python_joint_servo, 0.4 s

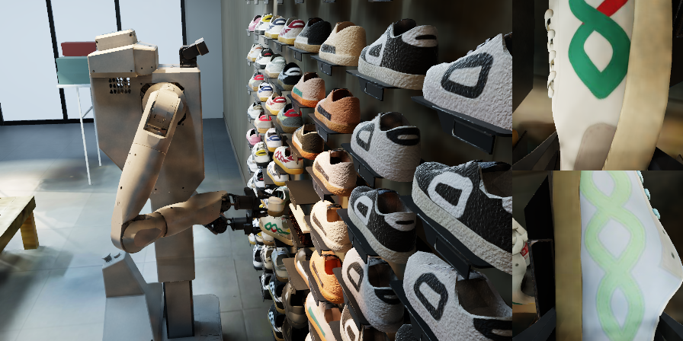R joints 23 -25 35 119 75 -36 -1, 407 -68 178, 99 8 -14, 15 -9 98, 63. L joints -18 20 -39 -90 -58 26 -39, 408 56 33, 99 -10 5, 3 -17 -98, 52. Camera 70 -1746 949, 15 93 -34, 99 -16 0
right.servo_j([0.399, -0.430, 0.618, 2.078, 1.312, -0.631, -0.018])
right.gripper.move(0.063)
left.servo_j([-0.307, 0.351, -0.678, -1.565, -1.019, 0.462, -0.686])
left.gripper.move(0.052)

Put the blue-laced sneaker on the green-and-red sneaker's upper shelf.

right.servo_j([0.422, -0.404, 0.600, 2.060, 1.321, -0.604, -0.026])
right.gripper.move(0.023)
left.servo_j([-0.304, 0.341, -0.677, -1.538, -1.018, 0.440, -0.697])
left.gripper.move(0.012)
